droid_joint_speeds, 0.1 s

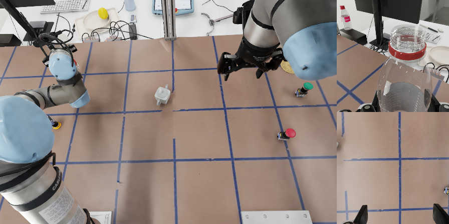R joints 96 -92 90 -93 -93 6, 489 -208 356, 7 -5 -100, -1 -100 4, 88. L joints -78 -125 -101 15 110 -13, 772 502 200, 71 52 -48, 59 -81 0, 60. Camera 179 -16 810, 41 4 -91, -1 -100 -5

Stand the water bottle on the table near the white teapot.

[0.00, 0.00, 0.00, 0.00, 0.00, 0.00, 0.00, -0.01, -0.01, 0.01, -0.01, 0.03, -0.02, 0.32]
